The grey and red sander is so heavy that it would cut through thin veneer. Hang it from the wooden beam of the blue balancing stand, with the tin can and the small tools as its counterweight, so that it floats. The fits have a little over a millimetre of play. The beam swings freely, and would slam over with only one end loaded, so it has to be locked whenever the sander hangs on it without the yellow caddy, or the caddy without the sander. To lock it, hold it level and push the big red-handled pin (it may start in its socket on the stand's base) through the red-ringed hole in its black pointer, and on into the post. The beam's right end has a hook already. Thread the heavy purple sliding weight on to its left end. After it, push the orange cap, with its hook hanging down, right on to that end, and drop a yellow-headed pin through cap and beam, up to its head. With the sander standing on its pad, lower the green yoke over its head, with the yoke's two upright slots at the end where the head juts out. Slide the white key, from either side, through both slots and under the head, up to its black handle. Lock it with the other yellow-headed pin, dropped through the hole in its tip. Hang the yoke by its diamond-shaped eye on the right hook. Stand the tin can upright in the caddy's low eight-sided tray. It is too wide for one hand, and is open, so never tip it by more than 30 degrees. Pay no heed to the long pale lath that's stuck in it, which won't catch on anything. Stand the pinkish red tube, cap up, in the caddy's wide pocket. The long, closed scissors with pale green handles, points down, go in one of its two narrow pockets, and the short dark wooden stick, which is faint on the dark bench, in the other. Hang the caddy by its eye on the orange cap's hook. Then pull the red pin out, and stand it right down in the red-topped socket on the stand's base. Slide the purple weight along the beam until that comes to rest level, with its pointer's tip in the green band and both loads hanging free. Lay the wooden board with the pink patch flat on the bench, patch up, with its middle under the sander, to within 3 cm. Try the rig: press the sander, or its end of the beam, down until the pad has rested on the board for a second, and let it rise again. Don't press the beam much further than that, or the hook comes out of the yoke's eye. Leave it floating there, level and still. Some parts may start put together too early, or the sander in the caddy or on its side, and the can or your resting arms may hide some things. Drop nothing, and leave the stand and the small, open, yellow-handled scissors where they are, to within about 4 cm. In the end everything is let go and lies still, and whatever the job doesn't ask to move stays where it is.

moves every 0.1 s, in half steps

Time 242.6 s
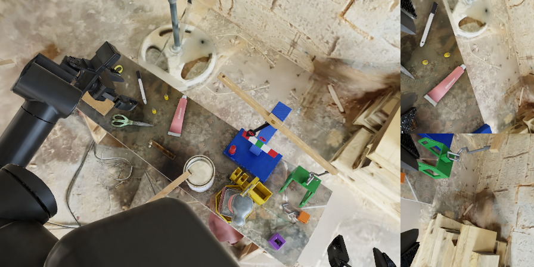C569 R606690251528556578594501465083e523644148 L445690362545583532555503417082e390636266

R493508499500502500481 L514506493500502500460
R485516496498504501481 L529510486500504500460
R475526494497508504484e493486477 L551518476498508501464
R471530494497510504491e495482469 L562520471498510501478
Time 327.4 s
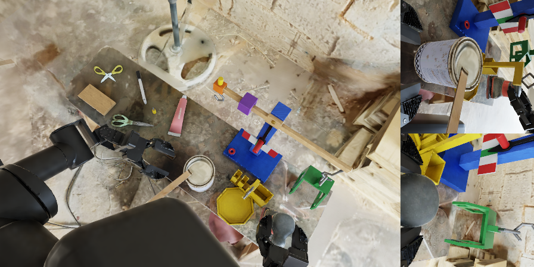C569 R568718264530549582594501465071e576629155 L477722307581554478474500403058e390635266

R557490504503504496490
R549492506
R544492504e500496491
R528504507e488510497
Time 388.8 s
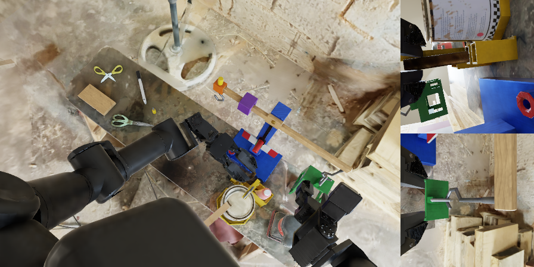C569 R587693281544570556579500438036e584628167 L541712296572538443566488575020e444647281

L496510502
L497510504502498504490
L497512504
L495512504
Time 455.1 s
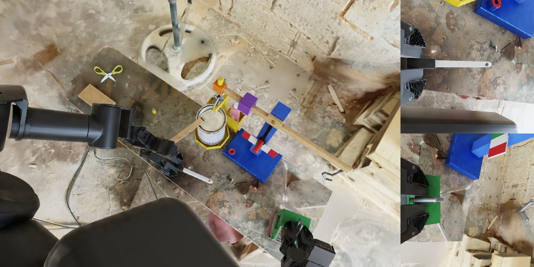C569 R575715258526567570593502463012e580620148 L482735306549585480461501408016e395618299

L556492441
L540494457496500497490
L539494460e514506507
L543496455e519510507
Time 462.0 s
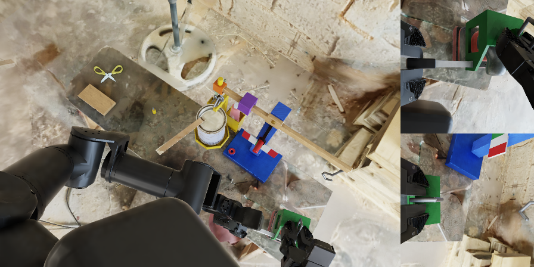C569 R575715258526567570593502463012e580620148 L540730258552583480466499406016e434644289

L508500498
L510500498
L510500498
L512500497
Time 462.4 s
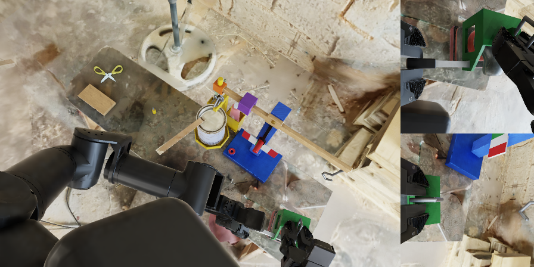C569 R575715258526567570593502463012e580620148 L542730258552583480466499406016e435644288

L510500498
L510500498
L510500498
L510500498
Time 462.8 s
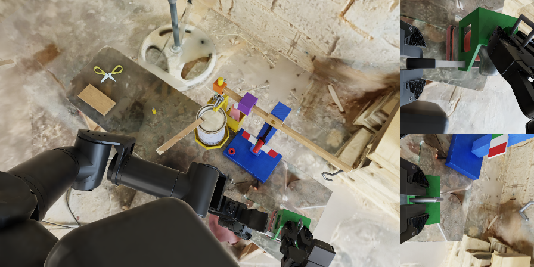C569 R575715258526567570593502463012e580620148 L543730257552583480466499406016e437644288

L508500498
L508500498
L510500498
L512500497
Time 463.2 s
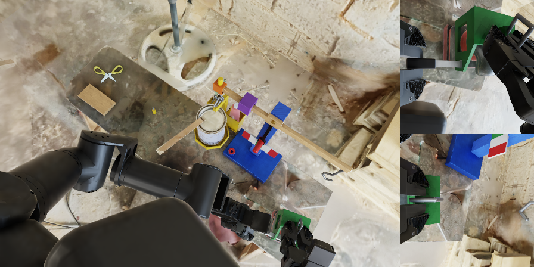C569 R575715258526567570593502463012e580620148 L545730256552583480466499406016e439645287

L510500498
L510500498
L510500498
L510500498
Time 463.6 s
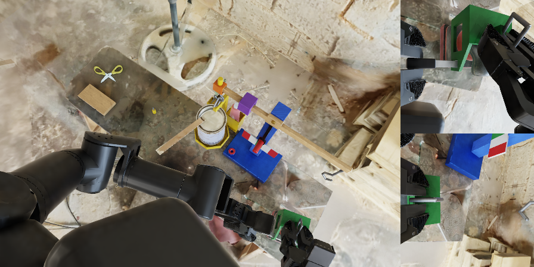C569 R575715258526567570593502463012e580620148 L547730256552583480466499406016e441645286

L508500498
L510500498
L510500498
L510500498
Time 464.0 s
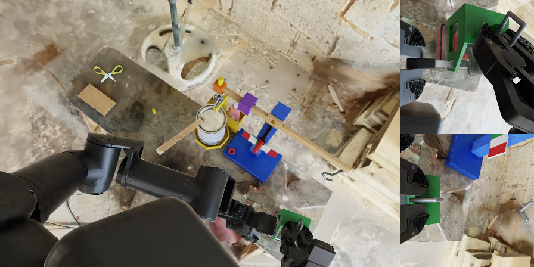C569 R575715258526567570593502463012e580620148 L549730255552583480466499406016e443645286

L510500498
L510500498
L510500498
L510500498e514494507
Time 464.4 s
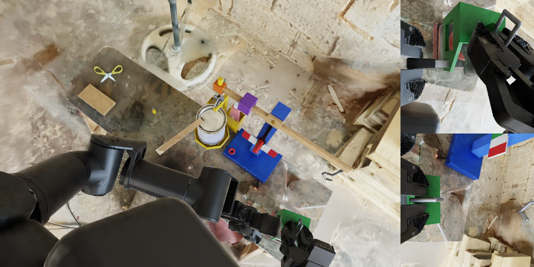C569 R575715258526567570593502463012e580620148 L551730254552583480466499406016e444645285

L510500498e514494507
L510498498
L510498498
L510500498
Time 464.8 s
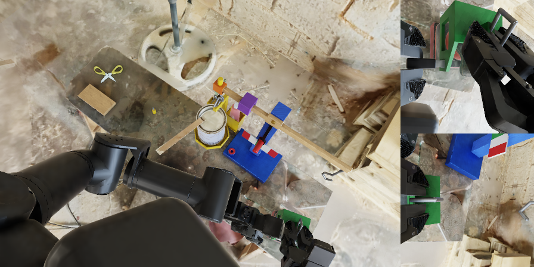C569 R575715258526567570593502463012e580620148 L552730254551583480466499406016e446645286

L510500498
L510500498
L510500498
L512498497
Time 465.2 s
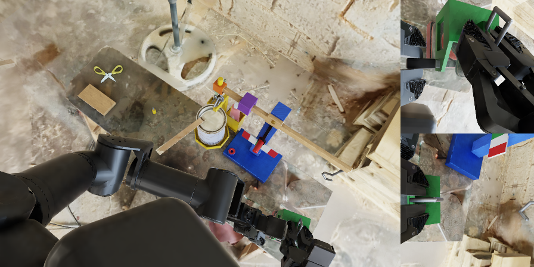C569 R575715258526567570593502463012e580620148 L554730253551583480466499406016e448645285

L510498498
L510500498
L512500497
L512498497
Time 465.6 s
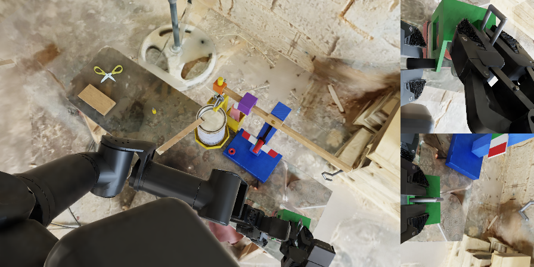C569 R575715258526567570593502463012e580620148 L556730252551584480466499406016e450645284

L508498498
L506498499
L506498499e508494507
L506498499
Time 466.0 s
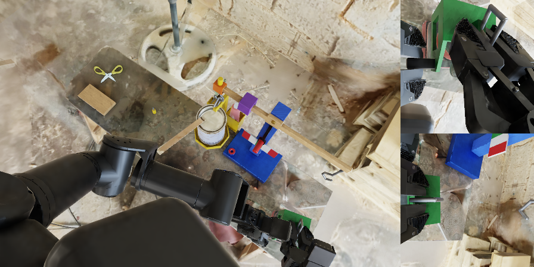C569 R576715258526567570593502463012e580620148 L556730252551584480466499406016e451645284

L500500500
hold
hold
hold
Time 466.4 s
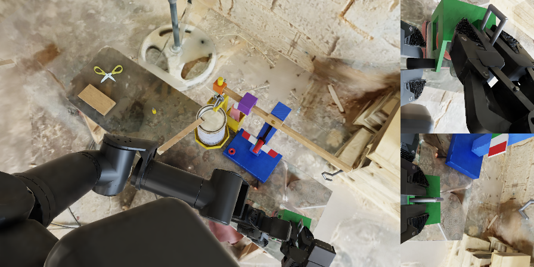C569 R576715258526567570593502463012e580620148 L557730252551584480466499406016e451644285

hold
R497500499501500502524 L500500500500500500514
R497500499501500502524 L502500499500500500513
R501502497500500500521 L502500499500500500511
R505502497499502498509 L500500500501500502505
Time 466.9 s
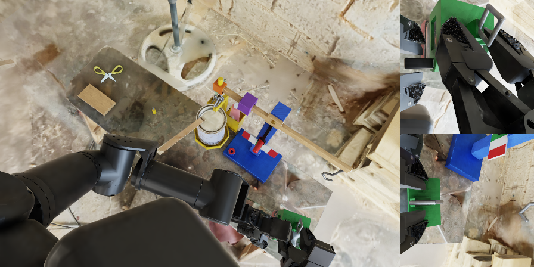C569 R574715259525567570593503464033e580620148 L557730252551583480466499406027e451644285

R507502497
R507502497
R507502497
R507502497
R501488484 L492484506
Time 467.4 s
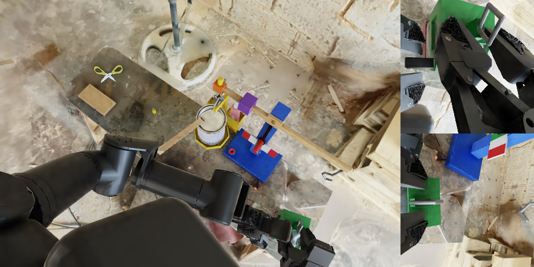C569 R574715258526567570593503463035e580619148 L556730252551584480466499406028e451644285

R497476470 L482470508
R485458458 L471452518
R479446450 L460442523
R460450481510498507500 L454460539499492498500
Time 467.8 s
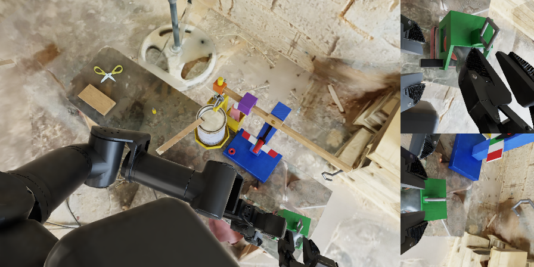C569 R571706251526566571593503463035e583612144 L550720255551584481466499406028e444643289

R446458512517496512500 L451482552500488500500
R453470518514496511500 L452500544499488503500
R454472524516498510500 L458500542500488500500
R447470534519498513500 L453504546500486500500
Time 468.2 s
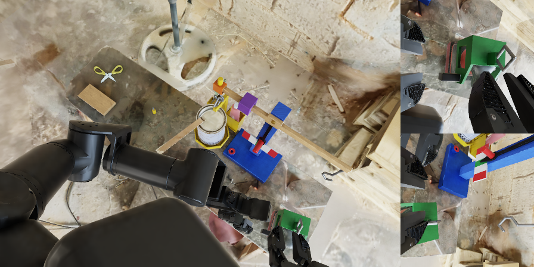C569 R561699255519559579593515466035e582612142 L541719265553584485475499403028e434642292

R442472536520496515500 L446508554499486503500
R466482522512498507500 L465504534499490503500
R470486521512498507500e477522493 L466504536500490500500
R462480527518496511500e472526491 L457504540500488500500e453482513
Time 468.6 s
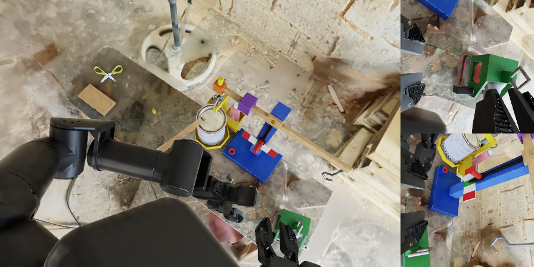C569 R553695261513552585592524471035e578616142 L535719272553584488481499402028e426640293

R457478531520496515500 L441510558501484502500e446476516
R477490517511498508500 L465504534498492501500
R480492514511496508500 L465504534499492503500
R475490518517494512500 L458504542498488501500
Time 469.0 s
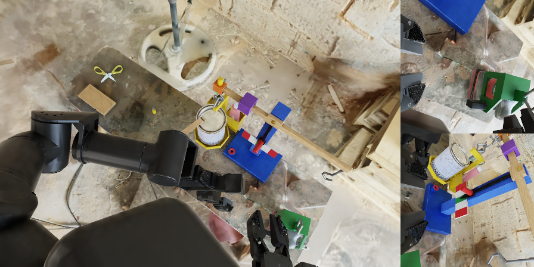C569 R545691266505541591590537478035e574621141 L526721282553584493490498401028e417636296

R470490521518494514500 L444508559501484502500
R483498510511496508500 L461506536501490502500
R490500507509494509500 L465504534501490502500
R488498508512492512500 L460502541500488500500
